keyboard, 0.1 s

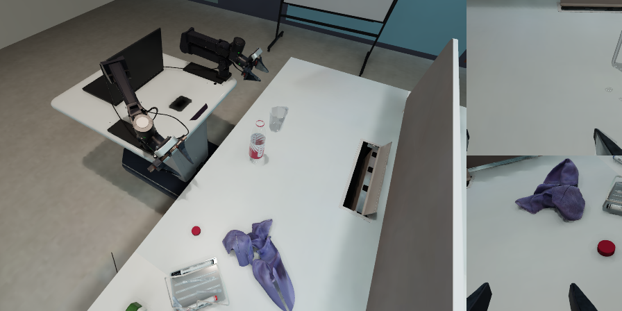R -169 643 429, 75 37 -55, -64 17 -75, 55. L 150 681 1027, 82 31 -48, -50 -1 -87, 88. Camera 792, 0 80 60, 100 0 0

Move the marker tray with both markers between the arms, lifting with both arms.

R> a3 r1 s12 i1 e2 j1 x10
